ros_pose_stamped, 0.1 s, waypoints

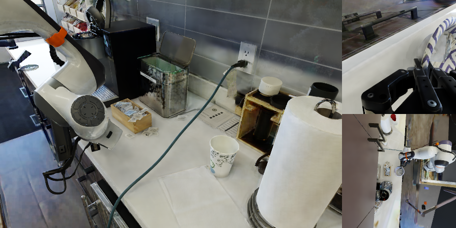R 421 88 50, 16 69 -71, 16 69 71, 13. Camera 255 -579 553, 52 66 -55, 79 -61 1
pose: {position: {x: 0.4209, y: 0.0876, z: 0.0499}, orientation: {x: 0.105, y: 0.918, z: 0.380, w: 0.041}}
gripper: {position: 0.0129}

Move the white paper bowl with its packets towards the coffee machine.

pose: {position: {x: 0.4200, y: 0.0893, z: 0.0481}, orientation: {x: 0.103, y: 0.921, z: 0.374, w: 0.043}}
gripper: {position: 0.0000}
